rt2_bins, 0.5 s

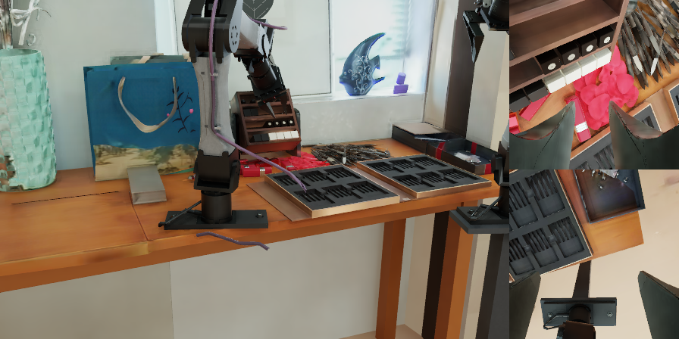R 273 -354 304, 48 0 -87, -2 -100 -1, 87. L 368 156 156, 66 -33 -68, -9 -93 37, 29. Camera -1015 268 444, 95 -3 -31, -4 -100 0

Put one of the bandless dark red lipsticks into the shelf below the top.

0 128 128 128 128 128 128 0 105 135 108 166 101 73 143
